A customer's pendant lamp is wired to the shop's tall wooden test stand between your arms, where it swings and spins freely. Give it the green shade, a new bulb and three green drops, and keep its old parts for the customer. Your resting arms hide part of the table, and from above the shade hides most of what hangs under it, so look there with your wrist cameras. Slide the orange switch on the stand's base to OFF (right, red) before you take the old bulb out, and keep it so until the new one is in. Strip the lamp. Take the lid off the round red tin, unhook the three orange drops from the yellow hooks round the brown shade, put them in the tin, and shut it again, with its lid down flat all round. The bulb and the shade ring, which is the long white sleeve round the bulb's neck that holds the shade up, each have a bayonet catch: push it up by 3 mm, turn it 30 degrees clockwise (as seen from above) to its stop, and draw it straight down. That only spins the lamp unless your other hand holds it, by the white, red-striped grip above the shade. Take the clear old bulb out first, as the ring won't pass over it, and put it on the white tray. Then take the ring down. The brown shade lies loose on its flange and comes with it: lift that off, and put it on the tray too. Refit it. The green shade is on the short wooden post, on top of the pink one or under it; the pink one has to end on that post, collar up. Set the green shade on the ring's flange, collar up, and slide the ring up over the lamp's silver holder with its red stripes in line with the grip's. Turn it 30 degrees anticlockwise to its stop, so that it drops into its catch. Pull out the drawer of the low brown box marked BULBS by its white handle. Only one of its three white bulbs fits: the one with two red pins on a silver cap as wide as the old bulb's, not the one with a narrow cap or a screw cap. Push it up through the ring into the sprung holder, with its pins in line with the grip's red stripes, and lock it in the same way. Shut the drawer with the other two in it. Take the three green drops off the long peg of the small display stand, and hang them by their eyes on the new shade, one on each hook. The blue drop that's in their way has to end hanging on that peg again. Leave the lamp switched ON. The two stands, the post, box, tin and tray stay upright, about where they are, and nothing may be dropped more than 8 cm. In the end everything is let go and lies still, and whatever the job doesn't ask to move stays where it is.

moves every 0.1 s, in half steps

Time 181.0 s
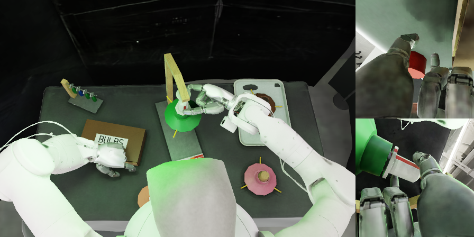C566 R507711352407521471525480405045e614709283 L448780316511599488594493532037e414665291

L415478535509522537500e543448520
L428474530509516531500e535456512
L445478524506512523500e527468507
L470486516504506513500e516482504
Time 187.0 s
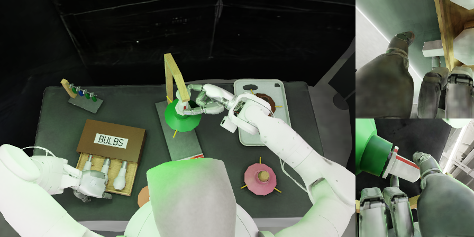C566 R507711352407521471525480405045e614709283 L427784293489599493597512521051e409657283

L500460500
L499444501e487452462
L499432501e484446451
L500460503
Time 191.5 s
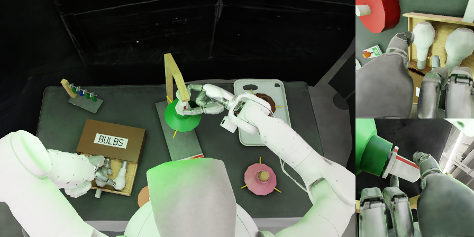C566 R507711352407521471525480405045e614709283 L440773307531588463456548576051e424642287

L507508524489468537500e571492536
L513506510486468537500e575496535
L518506493483470534500e575498532
L521504479483472531500e572502526
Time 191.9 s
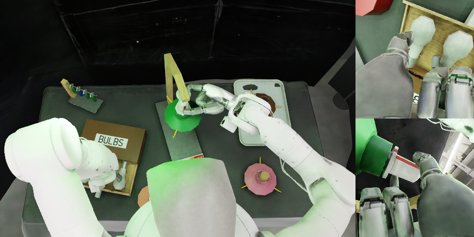C566 R507711352407521471525480405045e614709283 L444774308517590459427539556051e439642294

L521502470483476528500e564504521
L518500470485484521500e548504514
L511500480492492511500e530502507
L504500493e511500503
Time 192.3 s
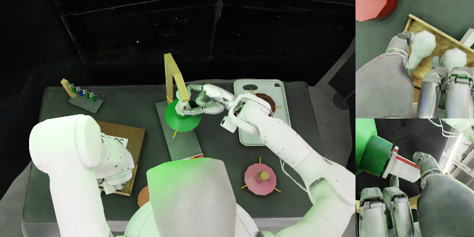C566 R507711352407521471525480405045e614709283 L447774304510588453417533545051e448642297

hold
hold
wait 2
L503518500e500518508
L506552500e500550525
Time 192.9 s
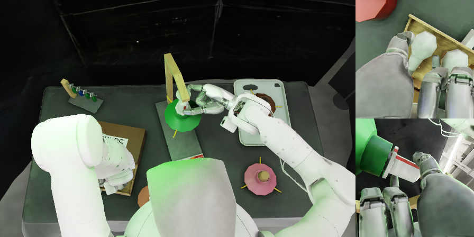C566 R507711352407521471525480405045e614709283 L447777304510588454417533545051e448645298

L506558497e499558527
L504530496e499530513
L501508499
hold
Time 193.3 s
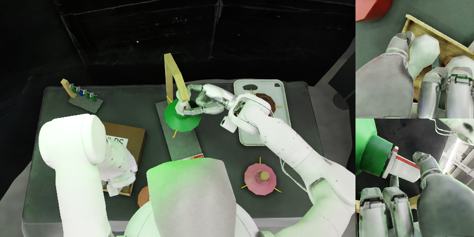C566 R507711352407521471525480405045e614709283 L447783303510588453417533545051e448651301

hold
hold
L501500501500502500475
L501500501500502500475
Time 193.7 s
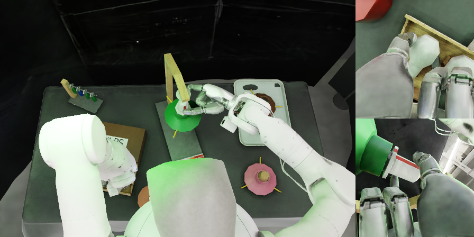C566 R507711352407521471525480405045e614709283 L447783303509588453417533545045e448651301

L501500499500500500486
L501500499500500500486
L500500500500500500486
L500480494
L500460489
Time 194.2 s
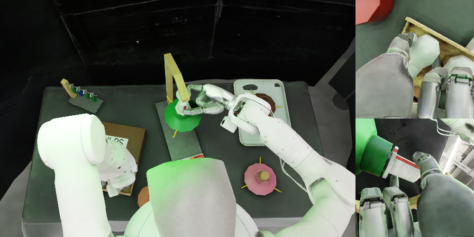C566 R507711352407521471525480405045e614709283 L448780302509588453417533546045e448648300

L497446486
L494436483e527436467
L496462493e528460480
L499490501
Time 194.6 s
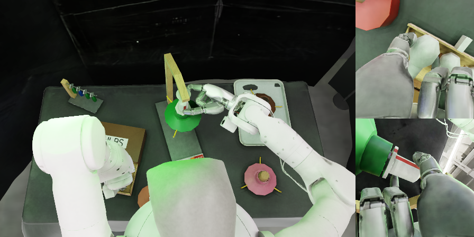C566 R507711352407521471525480405045e614709283 L447771300509588453417533545045e451639295

hold
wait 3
R504500504501498499500e500496503
R516496513503490494500e497488511
R530488518506482489500e493478521
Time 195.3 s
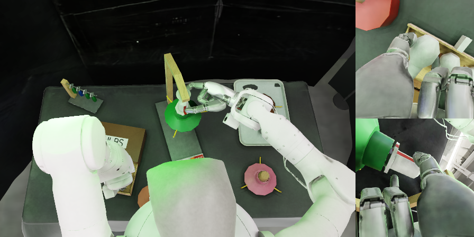C566 R510711353409524466530480407045e613707284 L447771300509588453417533545045e451639295

R540482522506478489500e492472526
R538482518504480490500e492472523
R527486513501488493500e494482514
R510494504e499494504
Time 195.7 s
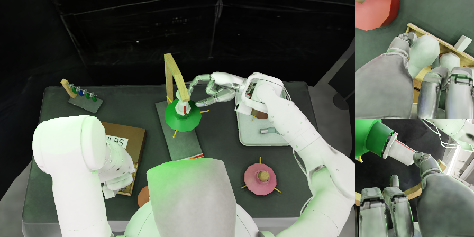C566 R517708357415531456539480410045e612703288 L447771300509588453417533545045e451639295

hold
hold
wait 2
L503500503499500496490e493500499
L511500506497498489490e473500496
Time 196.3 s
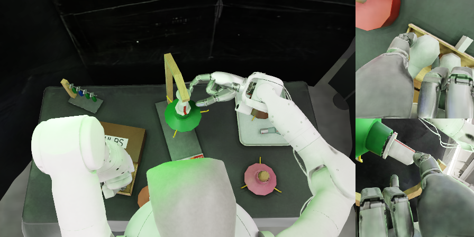C566 R517708357415531456539480410045e612703288 L448771300512587452418535545045e449639295

L520498511496498482490e448500490
L526492514494496472490e425502482
L527486518494496466490e408506474
L527482524495496462490e395514464
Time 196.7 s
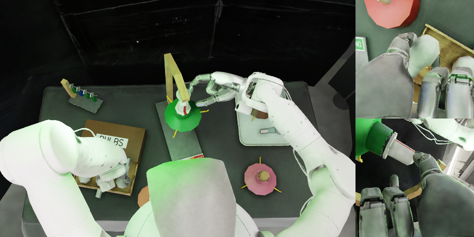C566 R517708357415531456539480410045e612703288 L453769303531580449427554542045e433640290

L520476528497496460490e391522454
L512470528498496459490e391528443
L500468525500496460490e395536436
L489470523503496463490e405542431
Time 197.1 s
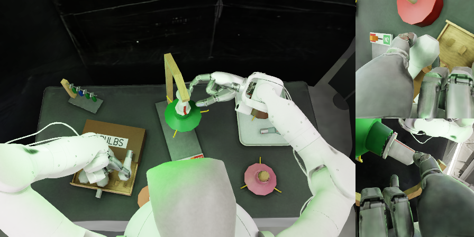C566 R517708357415531456539480410045e612703288 L454763309554567449445574540045e411646279

L482472516504496467490e417544430
L479476510504498473490e435544435
L479482507503498480490e450540445
L480488503503498486490e464532456
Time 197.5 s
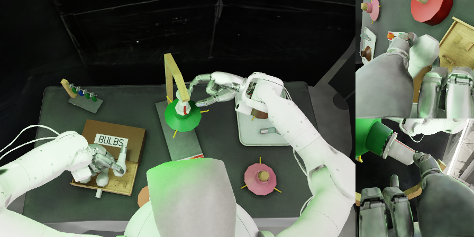C566 R517708357415531456539480410045e612703288 L450758311565558451458581541045e398654266

L487494502503498491490e481520473
L496496501e493508490
hold
hold
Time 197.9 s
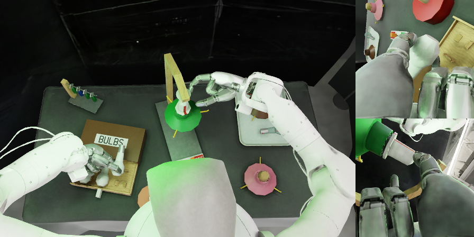C566 R517708357415531456539480410045e612703288 L449757311567557453460582541045e396656263

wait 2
L501502501e501502504
L504506510504504501490e503504511
L509512520510510504490e506510517
L514518528516514504490e506516523
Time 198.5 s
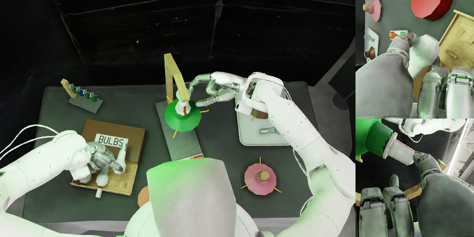C566 R517708357415531456539480410045e612703288 L450759314564561452461579548045e397658266

L521524535520516503490e509522528
L533528541521518501490e509528534
L546528545525522500490e512536537
L557528548530524498490e512542537
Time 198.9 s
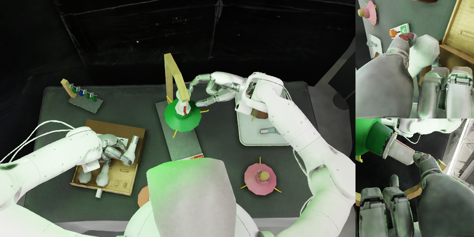C566 R517708357415531456539480410045e612703288 L458764324556570456469567567045e399664273

L568528550532526493490e514552537
L581526549534526488490e516560535
L588524545535524487490e516566530
L595518543537522483490e516574524
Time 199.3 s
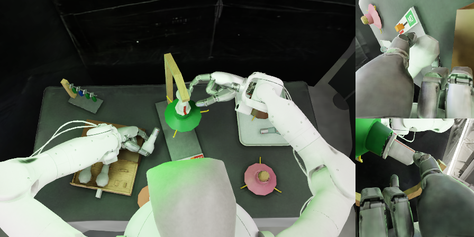C566 R517708357415531456539480410045e612703288 L476769335555576465489548587045e402677279

L596512539538520479490e517578517
L594506533538516476490e517580508
L586500529535512476490e517582500
L574498525532508476490e517582491
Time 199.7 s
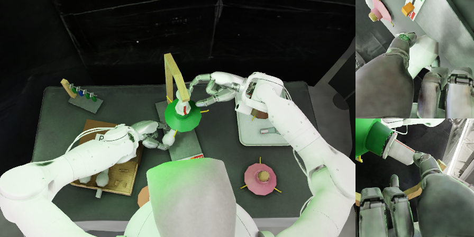C566 R517708357415531456539480410045e612703288 L494769343565574481505521598045e405694280

L560498522532504476490e517580483
L545498519532500479490e517576477
L531498517527498481490e515568473
L517500514524496484490e514560469
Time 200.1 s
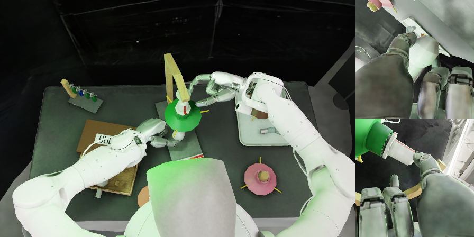C566 R517708357415531456539480410045e612703288 L503768347575566497507497600045e408709276

L507504513521494487490e511552469
L500506508517494491490e511544472
L497506506513494493490e508534474
L496506504508494494490e506524480
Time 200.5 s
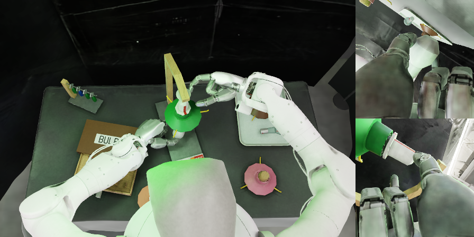C566 R517708357415531456539480410045e612703288 L503769349579561508502484599045e410717270

L496504501506498497490e504514487
Le501506496
hold
hold
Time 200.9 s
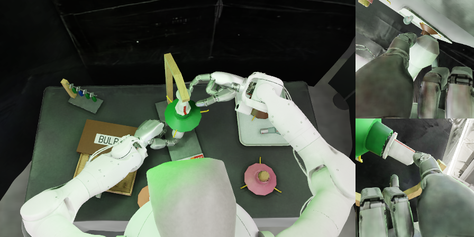C566 R517708357415531456539480410046e612703288 L502769349579560509502483598045e411719269

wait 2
L510490504504492493490e504508496
L524464513515478479490e513522487
L530446513522470469490e518532481
L518456507515476473490e515526484
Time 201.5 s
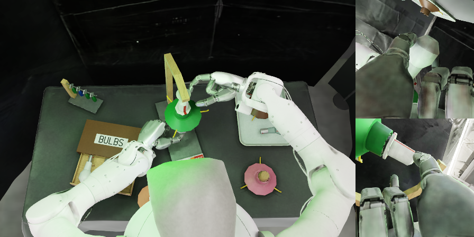C566 R517708357415531456539480410046e612703288 L506761352585545528483473595045e413723267

L507482501506490489490e507512493
hold
hold
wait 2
L500494500e499498499
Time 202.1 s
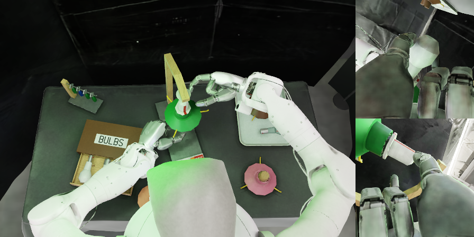C566 R517708357415531456539480410046e612703288 L507759352585542531480472594045e414724266

L499480501e494494500
L499478501e492492500
L499488501e496496501
hold
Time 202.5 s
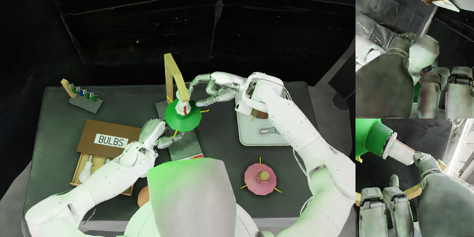C566 R517708357415531456539480410046e612703288 L507756352585542531479472594045e413723266

hold
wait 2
R480508492e497506500
R443522472e489516503
R438524466e487518502
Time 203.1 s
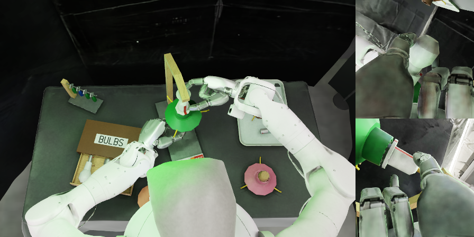C566 R509710353415531456539480410046e611704288 L507756352585542531480472594045e413723266

R469512483e493510501
R494504497
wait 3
L500498500
L500496500
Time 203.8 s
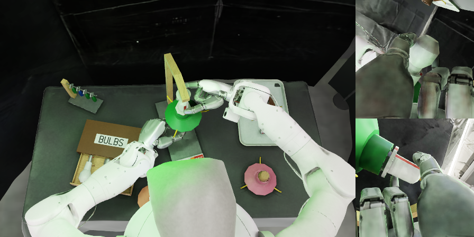C566 R507711352416531456539480410046e610705288 L507756352585542531480472594045e413723266

L500494500
L500494500
L500494500
L500494500
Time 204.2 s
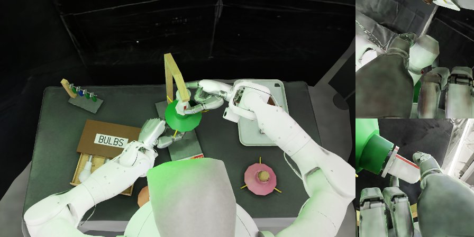C566 R507711352415531456539480410046e610705288 L507755352585542531480472594045e412722266

L500494500
L500494500
L500492500
L500490500
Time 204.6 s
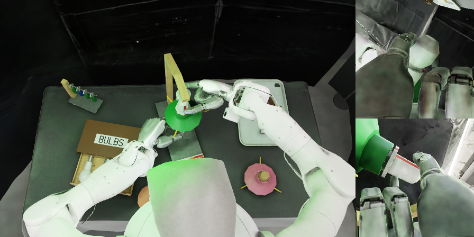C566 R507711352415531456539480410046e610705288 L507754352585542531480472594045e412722266

L500490500
L500492500
L501494501
L501496501
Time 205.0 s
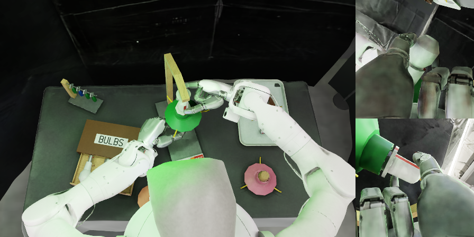C566 R507711352415531456539480410046e610705288 L507753352585542531480472594044e411722266

L501496501
L500496500
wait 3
R500500500500500500472
R500500500500500500472
R500500500500500500490
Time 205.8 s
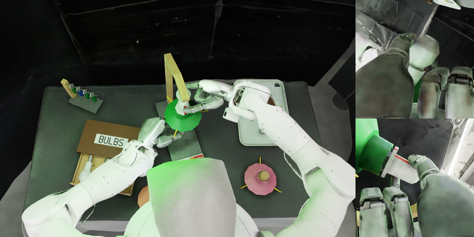C566 R507711352416531456539480410030e610705288 L507753352585542531480472594044e411722266

R500500500500500500491
R500500500500500500491
R500500500500500500491
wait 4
R500500500500510500490
R500500500500518500490
R500500500500520500490
R500500500500520500490
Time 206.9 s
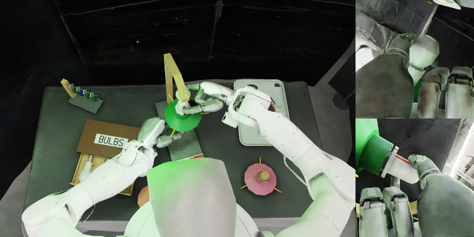C566 R507711352411531467528480406030e613706285 L507753352585542531479472594044e411722266

R501500501500512500490
hold
hold
hold
L500500500501488499490
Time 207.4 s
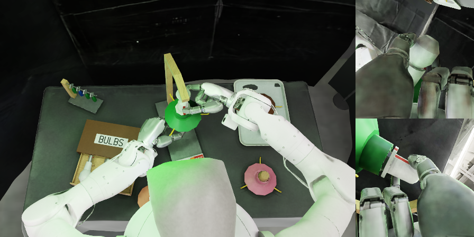C566 R507711352410531470525480405030e614706284 L507753352585542533478472593044e412722265

L500500500501476499490
L501500499500468500490
L501500499500464500490
L501500499500470500490
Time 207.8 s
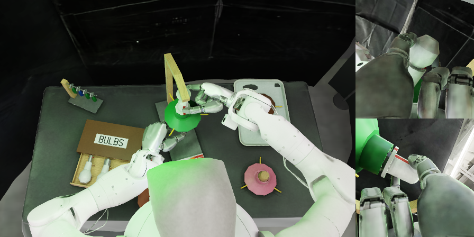C566 R507711352410531470525480405030e614706284 L507753352575542551457472586044e414725264

L501500499500476500490e528538472
L501500499500480500490e529542464
L501500499501484499490
L501500499501488501490
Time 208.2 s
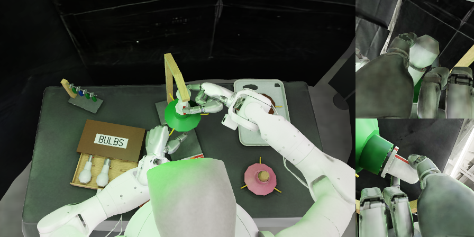C566 R507711352410531470525480405030e614706284 L507753352567542561445472579044e419732259

L501500499501490501490e528530466
L501500499500492500490
L500500500500500500490
L500500500500500500490
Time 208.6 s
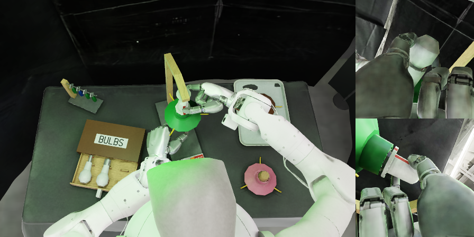C566 R507711352410531470525480405030e614706284 L507753352565542563443472577044e423736255

hold
hold
hold
hold
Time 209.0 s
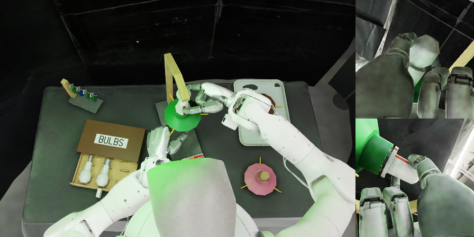C566 R507711352410531470525480405030e614706284 L507753352565542564442472577044e423736255

R500500500500500500521 L500502500
R500500500500500500521 L500504500
R499500499500500500511 L500508500e518518476
L500510500e524522467
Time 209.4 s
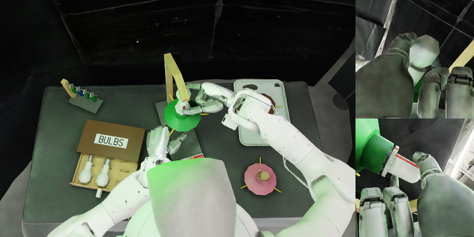C566 R507711352410531470524480405045e614706284 L507753352565541564442471576044e425738252

L503512497
L500512497
L499512499e513510482
L499512499e514510483
